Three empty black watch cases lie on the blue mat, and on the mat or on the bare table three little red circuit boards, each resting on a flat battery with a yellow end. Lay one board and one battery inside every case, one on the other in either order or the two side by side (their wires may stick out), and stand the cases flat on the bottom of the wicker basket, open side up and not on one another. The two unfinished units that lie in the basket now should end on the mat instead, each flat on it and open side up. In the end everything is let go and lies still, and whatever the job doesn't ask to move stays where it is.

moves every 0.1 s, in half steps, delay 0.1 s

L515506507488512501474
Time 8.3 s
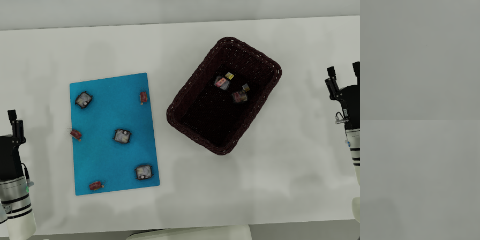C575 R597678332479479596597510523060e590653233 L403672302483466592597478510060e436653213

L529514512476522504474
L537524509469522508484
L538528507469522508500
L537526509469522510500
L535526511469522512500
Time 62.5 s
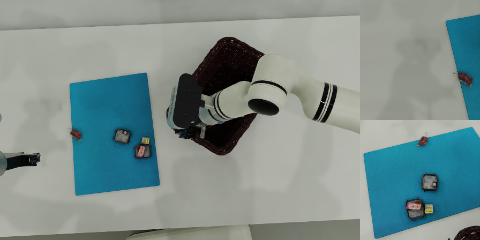C575 R504696303459591507517500599037e586614278 L416688281501597526600500496028e389594216

R538522545500516500490
R548526556500522500490
R529516534500514500490
R528524530500512500490
R533536539500512500490
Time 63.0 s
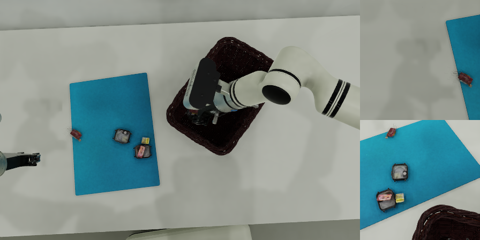C575 R511701313459591512529500596037e589616277 L416688281501597526600500496028e389594216

R542548546498516500490
R524530526498512500490
R520532524498508500490
R525544532
R535552539500506500490
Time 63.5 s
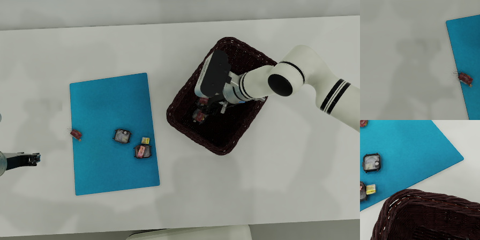C575 R520711323461591515535499594037e587621275 L416688281501597526600500496028e389594216

R529550533498506502490
R524546526
R517536517
R505526512
R500518506
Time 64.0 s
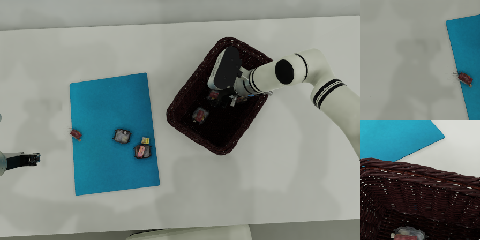C575 R526722329461591515537500593037e582625274 L416688281501597526600500496028e389594216

R500514502
R498506502500500500514
R498502502500502500509
R498500500500500500505
hold
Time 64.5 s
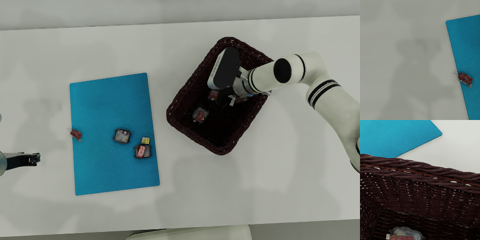C575 R526723330461591516538500592045e580626274 L416688281501597526600500496028e389594216

R504488498
R506474498500498498500
R522466500501488488500
R532464499500476478500
R520474504501484486500
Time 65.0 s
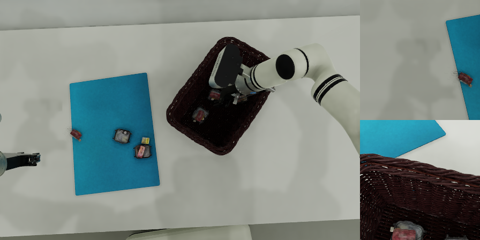C575 R529717329467594512530498596045e582623275 L416688281501597526600500496028e389594216

R506490504
R504500500
hold
hold
hold
R508504499500498496512
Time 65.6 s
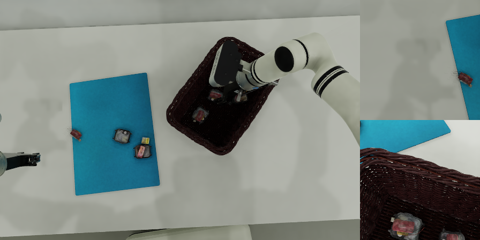C575 R530716329468594512528497596045e581620277 L416688281501597526600500496028e389594216

R512506499498494494512
R510504499498494496508
R508502499500496496500
R508504497500494494500
R510504499500494494500
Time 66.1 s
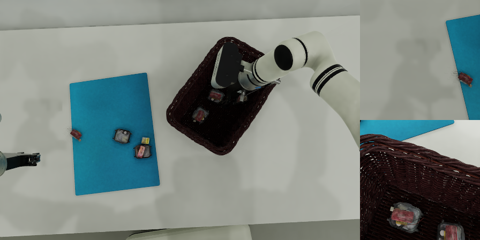C575 R533717329473596510523496597056e580620277 L416688281501597526600500496028e389594216

R510504501501492492500
R512506499501490492500
R510504499500492494500
R512506499501492492500
R512506499501490490500
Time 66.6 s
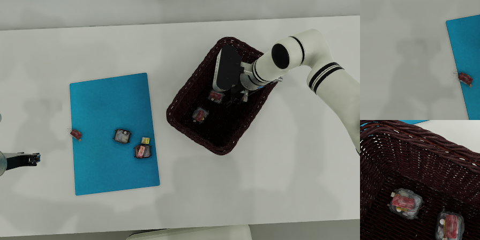C575 R536718329478597510516494599056e578619278 L416688281501597526600500496028e389594216

R508504497501492492500
R508504499501492492500
R510506499501492492500
R508506499502492494500
R512506497503492492500
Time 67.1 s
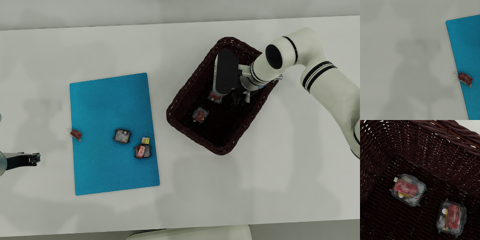C575 R539720329484598509508492599056e575619278 L416688281501597526600500496028e389594216

R512506497501492492500
R512506501500494494500
R508506501502494494500
R510508499502494494500
R508506499500494496500
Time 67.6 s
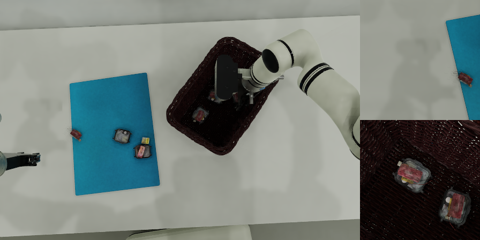C575 R542721329490599510502490599056e575619278 L416688281501597526600500496028e389594216

R510510499
R508512499500498498500
R504510498
R502508496
R502508498
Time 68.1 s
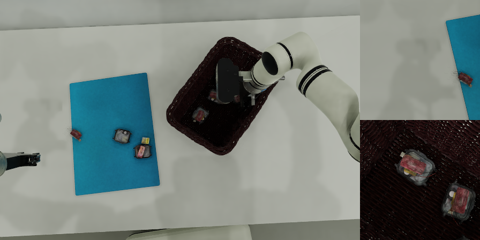C575 R544723329491599510500490599056e574620278 L416688281501597526600500496028e389594216

R500508498
R500508498
R500500500
R500500500
hold
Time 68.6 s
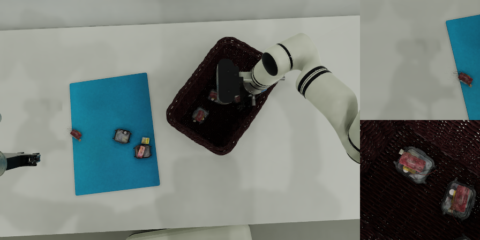C575 R544724329491599510499490599057e574620278 L416688281501597526600500496028e389594216

hold
R498500498500500500471
R498500498500500500471
R498500498500500500481
R502500500500500500486
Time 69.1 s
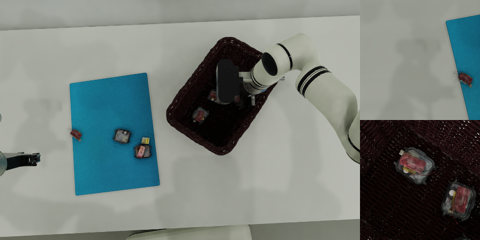C575 R544724329491599510500490599042e574620278 L416688281501597526600500496028e389594216

R502500500500500500486
R500500500500500500486
R500490500
R500480500
R502472502
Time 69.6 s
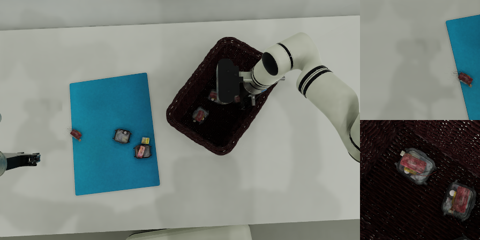C575 R544722329491599510500490599042e575619278 L416688281501597526600500496028e389594216

R502468502
R502480502
R500494502
hold
hold
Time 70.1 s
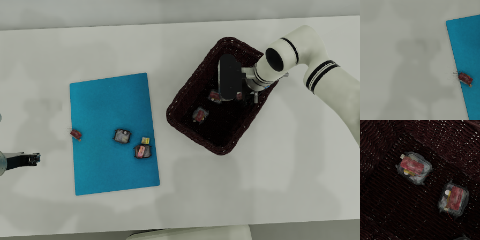C575 R544718329491599510500490599042e578617279 L416688281501597526600500496028e389594216

R483486489500502500490
R468476477
R454468468500500502490
R453464466500504504490
R451462466500504504490
R470476479
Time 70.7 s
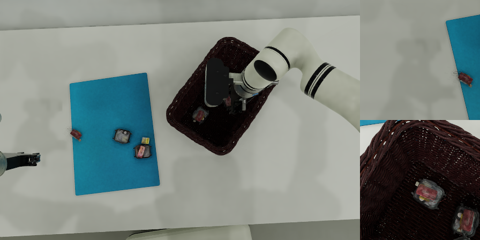C575 R533711320489599509506491599042e580614280 L416688281501597526600500496028e389594216

R468478477500500500490
R458472469498506502490
R443464461500504504490
R464476477
R464478477500500502490
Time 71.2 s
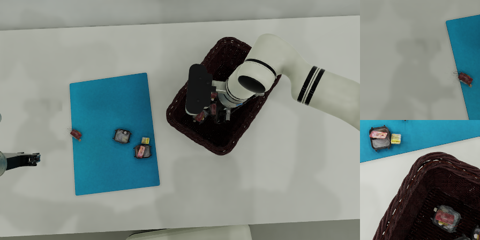C575 R524704313488599509509492599042e578610281 L416688281501597526600500496028e389594216

R454476468498506504490
R439470459500504506490
R460480473
R460484473500502504490
R451482464498508504490e474508500
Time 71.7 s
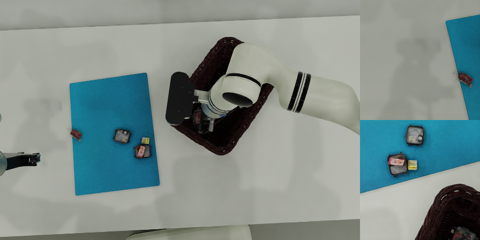C575 R514699306486599509516493598042e574609282 L416688281501597526600500496028e389594216

R437478455498506504490e464508499
R458486471
R458492471500502504490
R449494464500506504490
R436492453500504506490
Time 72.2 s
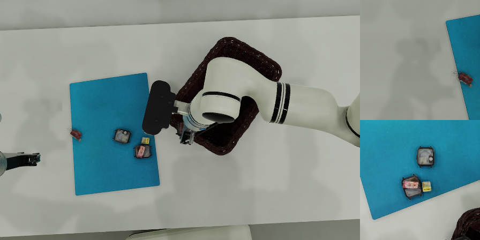C575 R502696296484598508523495597042e567610282 L416688281501597526600500496028e389594216

R458492471
R460502471500502504490
R449512464500508504490
R438516453498506504490
R460510471
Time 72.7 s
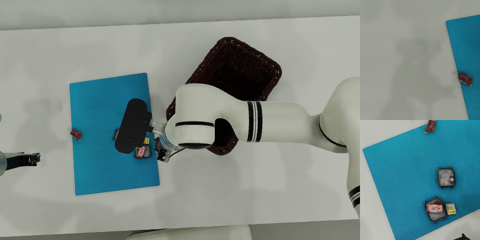C575 R489698287481598508528497596042e558613280 L416688281501597526600500496028e389594216

R464518475500502502490
R456530470500506504490
R447536458500506506490
R466524473
R474534478500502502490
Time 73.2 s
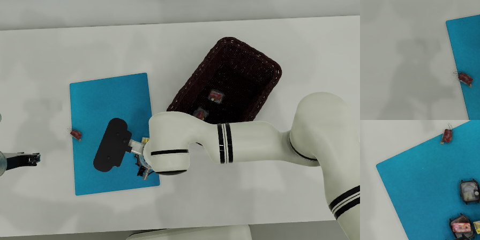C575 R479704279478597509532499595042e549617276 L416688281501597526600500496028e389594216

R471550482500506502490
R466560471498506504490
R476560478500506504490
R487554487e481512482
R493536493e485498493
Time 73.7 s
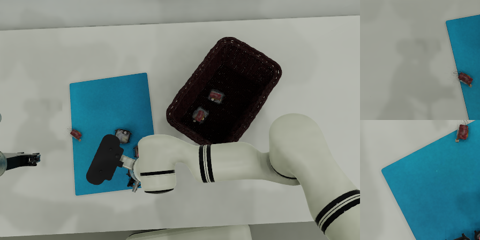C575 R474718275476597510537499593042e544623270 L416688281501597526600500496028e389594216

R494524498
R494524496498502502490
R498516496
R500512498
R498512498e488490501
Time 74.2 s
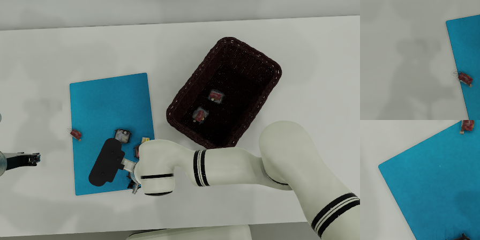C575 R473722275476597510538500592042e542624269 L416688281501597526600500496028e389594216

R500508498500500500514e488484503
R498500502502500500509
R498498502502500500506
hold
R502482500
